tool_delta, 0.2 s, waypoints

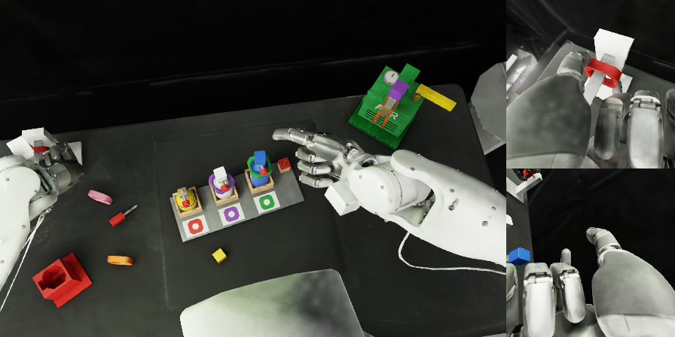R 46 760 324, -98 -5 17, -1 -95 -30, 38, tips -54 -71 200, -51 -117 200, -27 -76 100, -7 -79 93, 14 -82 84. L -443 899 352, -48 35 80, 70 70 12, 51, tips -51 66 198, -50 128 198, -26 77 98, -6 78 94, 16 80 88. Camera 1028, 0 94 33, 100 0 0

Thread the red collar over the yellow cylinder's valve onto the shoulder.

R500500500500500500503t500500500i500500500l500500500 L492498489500500500454m500500500l500500500
